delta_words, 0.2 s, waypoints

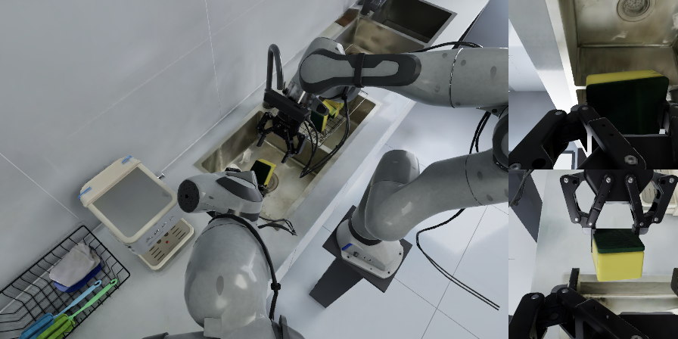R 48 782 528, -42 74 -52, -77 1 64, 87. L 6 855 476, 43 74 51, -77 0 64, 55. Camera 1236, 0 85 52, 100 0 0

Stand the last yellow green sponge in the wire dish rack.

R left 14 down 27 near 18 cw 1 tipleft 1 open 1 L right 0 tipaway 0 close 40
